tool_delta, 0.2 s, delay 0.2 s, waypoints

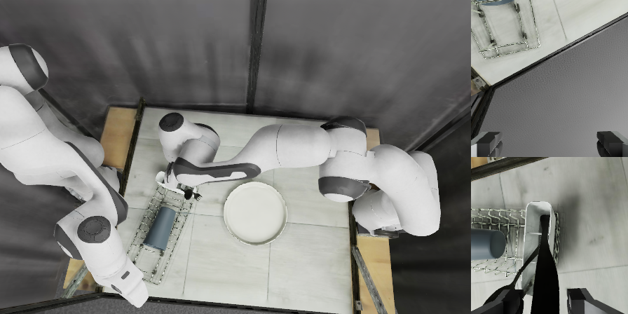R -176 1045 340, -4 99 -16, 25 16 96, 34. L -309 942 -56, -2 87 -50, 85 -25 -47, 76. Camera 1234, 1 94 34, 100 -2 0

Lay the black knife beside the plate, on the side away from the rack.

R503501501501501500466 L499500501500500501501
